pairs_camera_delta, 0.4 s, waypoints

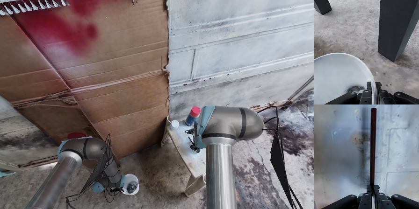R 309 352 1187, 12 78 61, 91 -33 25, 7. L -293 718 1298, 42 80 42, -81 55 -22, 10. Camera 1663, -6 -56 -82

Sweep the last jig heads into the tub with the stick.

R: position x=+0 y=+4 z=+6 rotation rx=-0.1 ry=-0.1 rz=+0.0 grip=-7 | L: position x=+0 y=+1 z=+3 grip=-10
